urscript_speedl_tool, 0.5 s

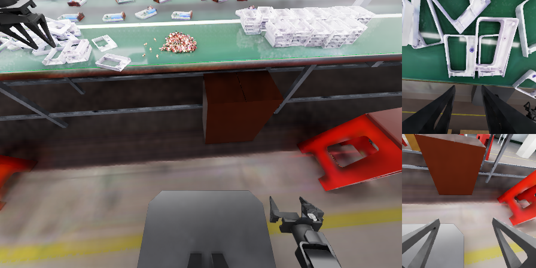R 309 520 24, 10 51 86, 99 -15 -2, 99. L -493 204 441, 0 100 0, 98 0 18, 49. Base. Camera 265, 0 87 50, 100 0 0

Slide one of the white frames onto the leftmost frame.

speedl(in_tool([0.000, 0.000, 0.000, 0.00, 0.00, 0.00]), a=5) # right
rq_move(2) # right
speedl(in_tool([0.000, 0.000, 0.000, 0.00, 0.00, 0.00]), a=5) # left
rq_move(128) # left
set_base([0.045, -0.024, -0.012])
